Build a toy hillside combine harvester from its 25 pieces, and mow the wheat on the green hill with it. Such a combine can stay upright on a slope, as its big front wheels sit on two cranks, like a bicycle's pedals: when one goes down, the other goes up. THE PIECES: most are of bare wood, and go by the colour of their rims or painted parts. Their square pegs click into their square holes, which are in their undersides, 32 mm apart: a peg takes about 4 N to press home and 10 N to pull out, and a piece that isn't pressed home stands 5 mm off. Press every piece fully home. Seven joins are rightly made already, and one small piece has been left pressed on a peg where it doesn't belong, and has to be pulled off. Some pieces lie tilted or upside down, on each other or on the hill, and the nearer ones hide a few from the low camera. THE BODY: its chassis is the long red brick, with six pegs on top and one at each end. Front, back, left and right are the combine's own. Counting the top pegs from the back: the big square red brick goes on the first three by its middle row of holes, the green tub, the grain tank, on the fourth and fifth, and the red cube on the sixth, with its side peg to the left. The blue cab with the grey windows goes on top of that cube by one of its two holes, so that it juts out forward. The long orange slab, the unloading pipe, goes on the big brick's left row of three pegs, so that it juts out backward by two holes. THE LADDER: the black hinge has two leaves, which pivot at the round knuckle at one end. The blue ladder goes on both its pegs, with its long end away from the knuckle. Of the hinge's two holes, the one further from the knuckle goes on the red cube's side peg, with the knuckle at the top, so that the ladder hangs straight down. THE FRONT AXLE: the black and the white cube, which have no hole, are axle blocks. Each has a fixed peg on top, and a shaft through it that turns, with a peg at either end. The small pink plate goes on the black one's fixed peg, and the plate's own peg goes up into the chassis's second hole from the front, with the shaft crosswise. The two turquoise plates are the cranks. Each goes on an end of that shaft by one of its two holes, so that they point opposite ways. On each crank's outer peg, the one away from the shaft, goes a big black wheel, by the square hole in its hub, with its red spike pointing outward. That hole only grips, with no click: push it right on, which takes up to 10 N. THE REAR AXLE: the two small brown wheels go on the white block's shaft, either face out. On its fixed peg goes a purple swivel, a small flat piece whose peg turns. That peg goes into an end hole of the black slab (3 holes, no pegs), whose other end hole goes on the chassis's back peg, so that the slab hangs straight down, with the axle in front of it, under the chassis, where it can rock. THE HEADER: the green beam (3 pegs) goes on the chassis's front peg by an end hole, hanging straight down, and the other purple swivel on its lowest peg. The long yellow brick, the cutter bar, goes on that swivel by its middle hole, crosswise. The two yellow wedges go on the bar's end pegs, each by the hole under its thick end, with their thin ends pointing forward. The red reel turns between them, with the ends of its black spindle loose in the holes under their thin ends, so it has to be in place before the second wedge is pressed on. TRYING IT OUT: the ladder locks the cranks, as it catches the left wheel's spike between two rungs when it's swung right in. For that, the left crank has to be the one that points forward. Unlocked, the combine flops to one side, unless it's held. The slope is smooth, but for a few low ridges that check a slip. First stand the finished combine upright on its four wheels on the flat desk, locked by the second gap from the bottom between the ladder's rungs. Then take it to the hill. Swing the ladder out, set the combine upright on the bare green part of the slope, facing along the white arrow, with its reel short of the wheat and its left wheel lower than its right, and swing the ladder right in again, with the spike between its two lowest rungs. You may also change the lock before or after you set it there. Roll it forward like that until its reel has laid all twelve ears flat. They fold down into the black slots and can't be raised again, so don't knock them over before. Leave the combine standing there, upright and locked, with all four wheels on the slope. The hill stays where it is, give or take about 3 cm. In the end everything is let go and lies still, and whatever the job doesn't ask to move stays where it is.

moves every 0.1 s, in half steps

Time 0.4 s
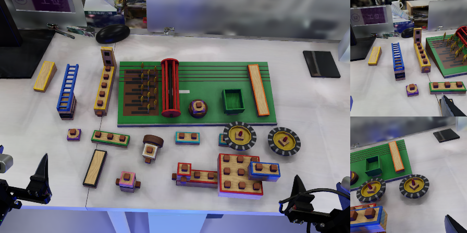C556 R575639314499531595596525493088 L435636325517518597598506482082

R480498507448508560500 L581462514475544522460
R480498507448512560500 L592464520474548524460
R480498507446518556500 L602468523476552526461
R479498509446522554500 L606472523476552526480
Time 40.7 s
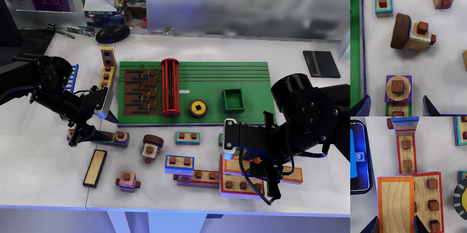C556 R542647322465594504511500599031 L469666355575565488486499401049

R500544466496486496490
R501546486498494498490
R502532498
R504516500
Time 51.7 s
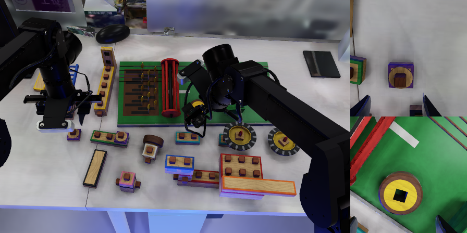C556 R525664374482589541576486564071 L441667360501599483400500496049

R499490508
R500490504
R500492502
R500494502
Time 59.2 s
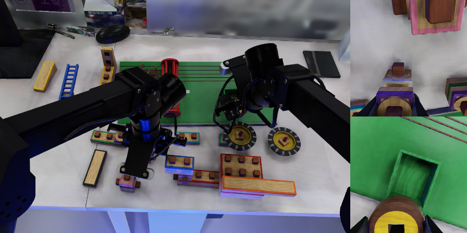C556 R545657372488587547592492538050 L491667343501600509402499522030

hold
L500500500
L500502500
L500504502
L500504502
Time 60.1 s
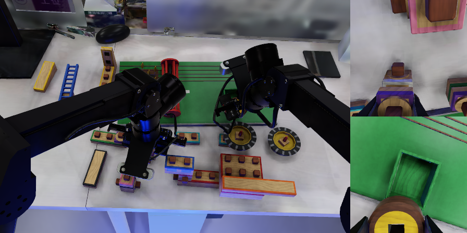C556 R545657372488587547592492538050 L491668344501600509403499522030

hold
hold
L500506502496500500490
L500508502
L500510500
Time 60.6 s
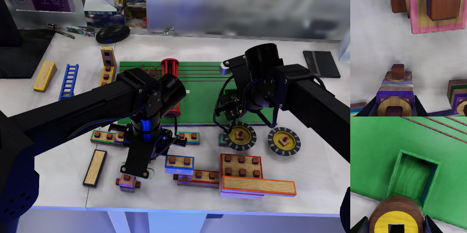C556 R545657372488587547592492538050 L491669344501600508403499523030

L500512500
L500514502498500500490
L498516502
L498520502496500502490
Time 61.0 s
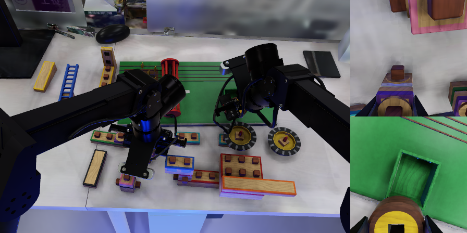C556 R545657372488587547592492538050 L491670344501600508403499523031

L498520500
L498520500
L496524500
L496528500496498504490
L500500500500500500490
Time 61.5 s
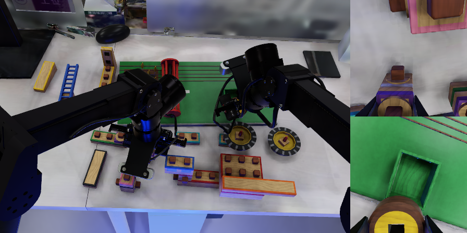C556 R545657372488587547592492538050 L491670344501600508403499523031

hold
L500504500
L500504500
L500504498
L498500498
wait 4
R495488492504498498490 L500484500
R489478485506496496490 L502466500498498500490
R482464471512492493490 L510448499495492492490
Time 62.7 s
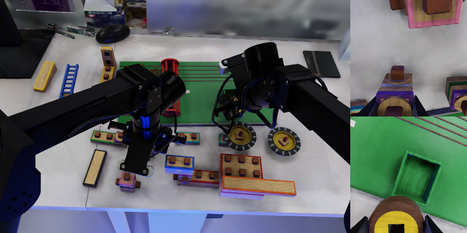C556 R544653370488586549591490540050 L491666345501600507402499522031

R481460461514490493490 L518440499491488485490
R480450449520486493490 L528428494484480475490
R478444443524484492490 L533420490480476467490
R477440427529480490490 L535412486473470460490
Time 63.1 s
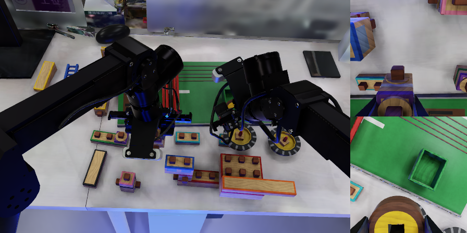C556 R539643358486580558586481548050 L496653345517599500402517509031

R474440416535478490490 L539406481469466456490
R474448408541474491490 L541414481463462450490
R471454406546470493490 L543424479458462449490
R464462414554466494490 L541438483456464445490
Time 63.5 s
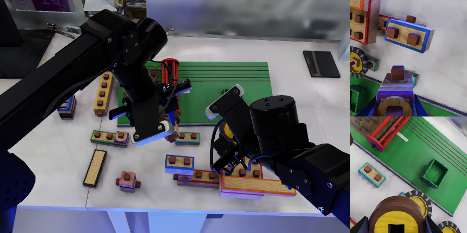C556 R533633338475563574574463556051 L502640343546588486412543479030

R457466423560464498490 L539444487456466443490
R442468448558468502490 L536452492458472445490
R432466471554474504490 L530458494460476447490
R433470489545480507490 L522464495476486466490
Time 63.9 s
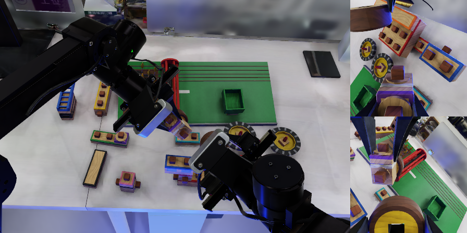C556 R521629327457536583561444556051 L506635341572566477433556451031

R440472496539486507490 L516468497491496481490
R455488515524494506490 L512474495499500490490
R472502530514498503490 L510478495499500492490
R488506527506502502490 L508478495499502492490
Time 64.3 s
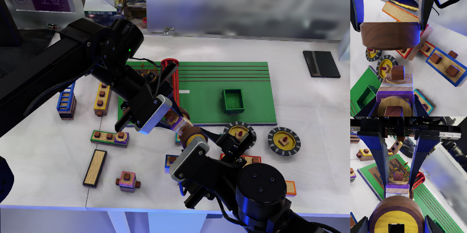C556 R513628329452524584559439552051 L507634342574563477436557449031

R493500517 L508480495499502492490
R499494510 L506484496500502494490
R499496508 L504492498
R498498506 L502494498
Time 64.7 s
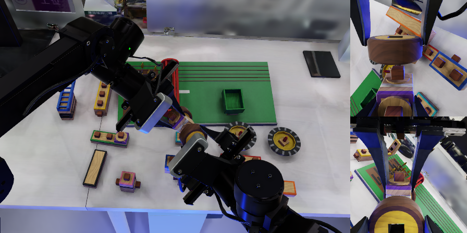C556 R513628330452523585560438551050 L507632341576561477437558449031

R498500506 L502496498
R498498506
R498498506
R500498506
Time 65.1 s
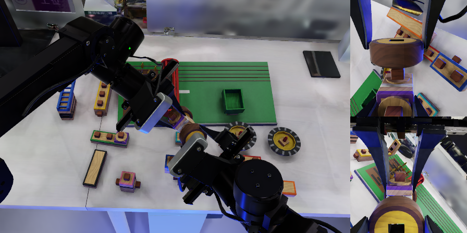C556 R513628330452523585560438551051 L507632341576561476437559449031

R500498506
hold
hold
hold
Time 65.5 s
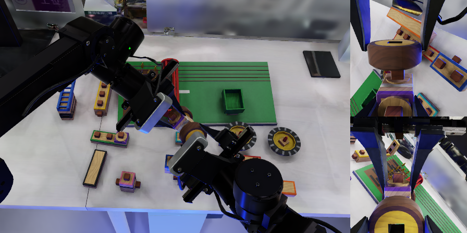C556 R513628331452522585561438550051 L507632341576561476437559449031

hold
R498502502500498502490
R496504502
R496506502500496502490
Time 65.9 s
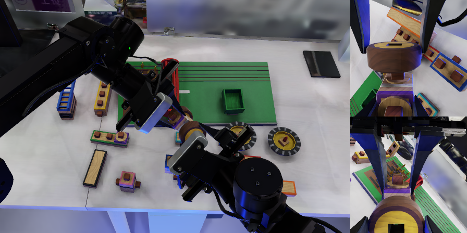C556 R513628331451521585561439551050 L507632341576561476437559449031

R498506502
R500506500
R500506500
R500508498
R500506498
R500506498
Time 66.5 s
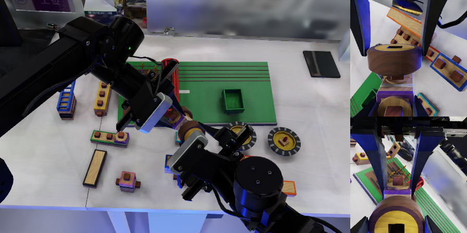C556 R513628332450521584561439551051 L507632341576561476437559449031

R500506498
R500504500
R498502502
R498502504
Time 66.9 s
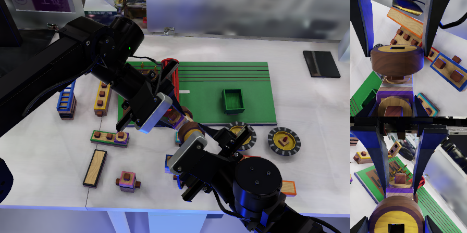C556 R513629332450522584560439551051 L507632341576561476437559449031

R498502504
R500500504
R498500504
hold
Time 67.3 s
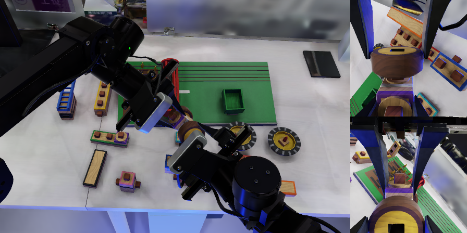C556 R512630332451521584561439551051 L507632341576561477437559449031

hold
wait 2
R498500504
R498502506
R499506508 L502496496
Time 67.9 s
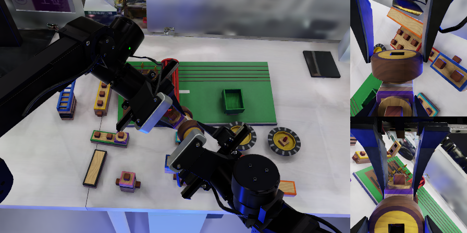C556 R512630333450522584560439551051 L507632341576561477437559449031

R499508508 L503494492498502498490
R500506506498500498490 L505492490
R500508504 L507488483496504494490
R500512504 L510486477493506492490
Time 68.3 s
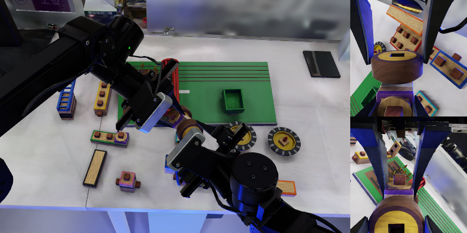C556 R512630334450522584560439552051 L507632342575562478437559449031

R500512504498502498490 L510484477493506492490
R502512502 L512480473491506491490
R506514504496504496490 L516478467491508491490
R506514504496502496490 L516478469491508489490
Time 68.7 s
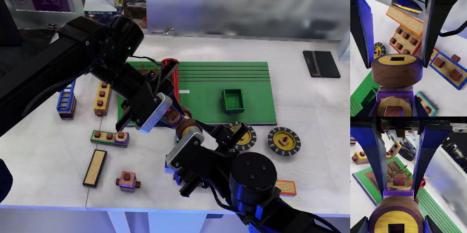C556 R512631334450521584560439551051 L507632341575562477437558449031

R506518502494502494490 L516476467489508489490
R506522502494502494490 L519472461487510487490
R506522502494504494490 L519472461487510487490
R506522504494504494490 L521470456487510485490
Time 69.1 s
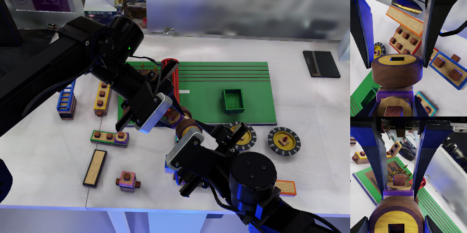C556 R511631334450522584560439552051 L507632341575562477437558449031

R500500500500500500490 L500500500500500500490
R500500500 L500500500
L502498496
R502502502 L502498496
R504502498 L500500498
R504500496 L498502502
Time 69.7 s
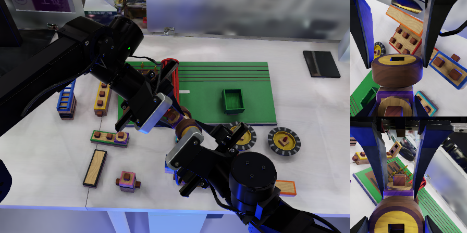C556 R511630334450521584560439552051 L507632341575562477437558449031

R504500496
R506504498 L500504502
R504506498 L498506502
R504504498 L498506502
R504506498 L498506502
R504506498 L498506502
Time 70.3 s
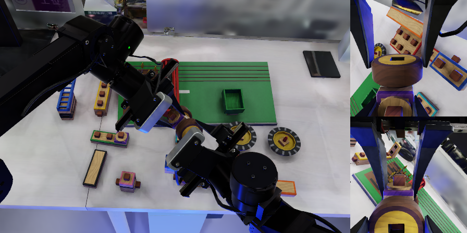C556 R512630334450521584560439551051 L507631341576561477437558449031

R504506500 L498506502
R502504500
hold
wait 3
R502500500500500500520
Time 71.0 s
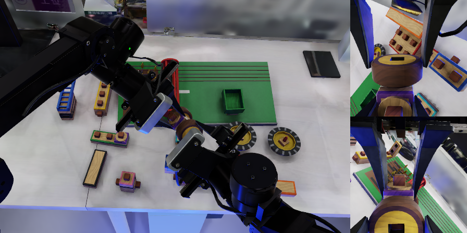C556 R512631334450522584560439552052 L507632341575561476437558449031

R502500500500500500520
R502500500500500500516
R498496500
R498496500
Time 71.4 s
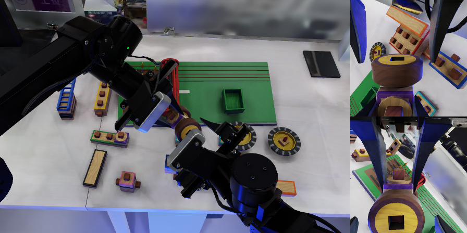C556 R513631334451523584560439551069 L507632341576561477437558449031

R498496500
R498496500
R496496500 L499504514500494496490
R496496500 L496506530499486492490
L491504549499478484490
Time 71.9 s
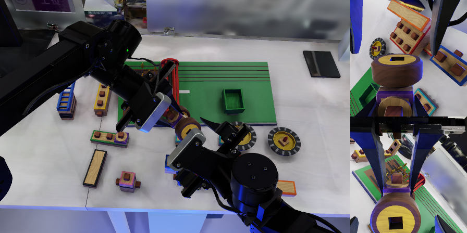C556 R512631334451522584560439551069 L506635345578560480441559445031

L488496557498474478490
L480490563500470470490
L472488566500468466490
L462482563500470464490
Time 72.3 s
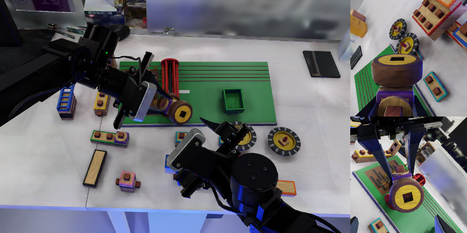C556 R512631334451522584560439551069 L501638356588547496463565434030

L458480555502474464490
L453476539502478464490
L446476530504480466490
L451462515502486466490
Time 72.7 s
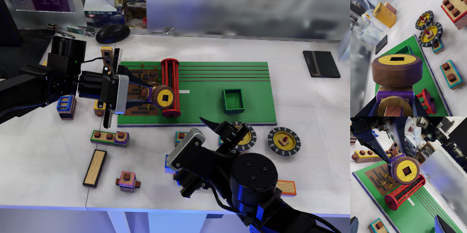C556 R512631334451522584560439551069 L491638363595528511488569429030

L458452507500490466490
L492418499490498465490
L524392494480504465490
L551368482472512470490
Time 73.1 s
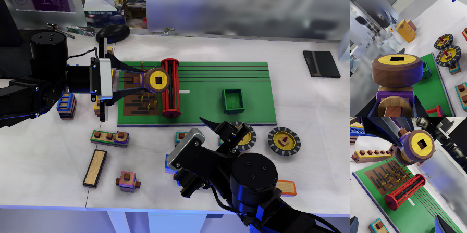C556 R512631334451522584560439551069 L489627364599511512502564424030

L565360478466516472490
L564358466462518475490
L559364458460520477490
L530412440455516485490
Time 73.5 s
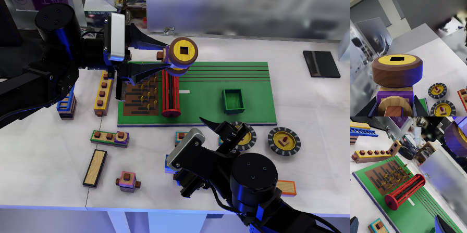C556 R512631334451522584560439551069 L503601356600496497499541409030

L503460424451512491490
L475520430460504497490
L460556445470496502490
L461560453478492504490
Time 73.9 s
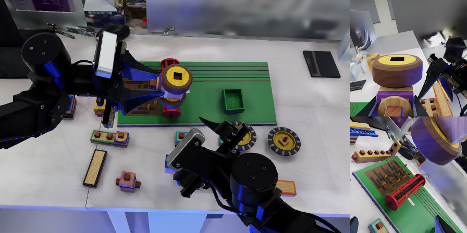C556 R512631334451522584560439551069 L499608341600495494495516401031

L465550458486492501490
L474534468492492501490
L478526473494492500490
L485508489498494498490
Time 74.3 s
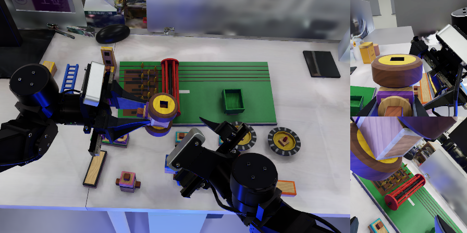C556 R512631334451522584560439551069 L494616334600497496496507400031

L494496502502494498490
L499490508504494498490
L499492508
L499492508
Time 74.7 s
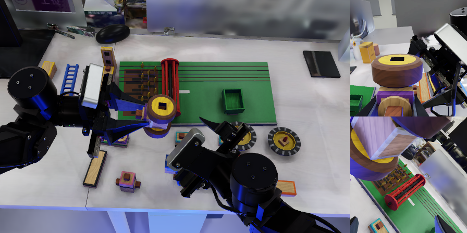C556 R512631334451522584560439551069 L493616333600496497497507400031

L499492508
L498494506
L498496504
R509496487
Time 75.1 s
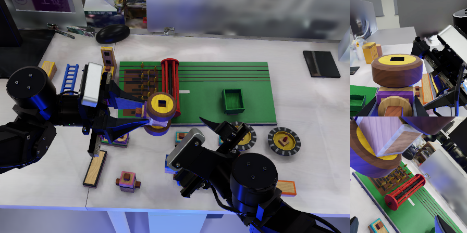C556 R512630334450522584561439551069 L493615334600496498499508400031

R516490475500498502500
R521480485499490508500
R522474502495482516500
R513466515494472522492
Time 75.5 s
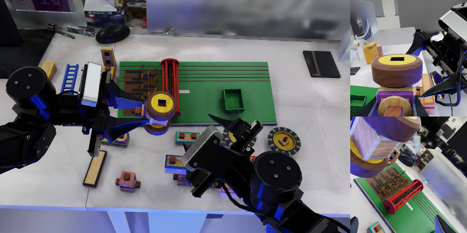C556 R516625333443517580561444555068 L493615334600496499499508400031

R499456518494464526492
R487456517492458529487
R481458513490454531490
R478464505488450529493
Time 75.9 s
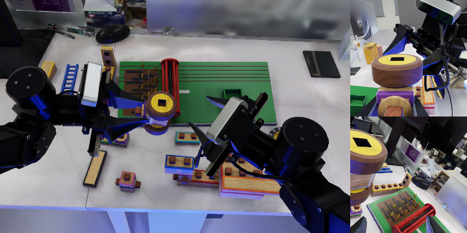C556 R515617338425509566557456570054 L493615334600496499499508400031

R480468501486446527500
R487480493484444525500
R493492488482442525500
R501504482481444521500
